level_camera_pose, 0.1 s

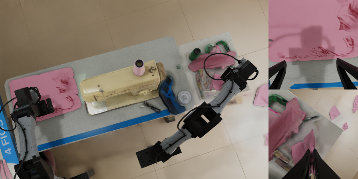R 475 1422 306, 23 93 30, 79 0 -61, 8. L -442 1394 150, -6 98 18, 96 0 29, 98. Camera 1487, 0 99 17, 100 0 0
R619855326523593530579500439008 L390848287494598518596500529098

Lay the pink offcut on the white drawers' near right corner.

R625864326520593530581502442000 L390848287495598518596500529098
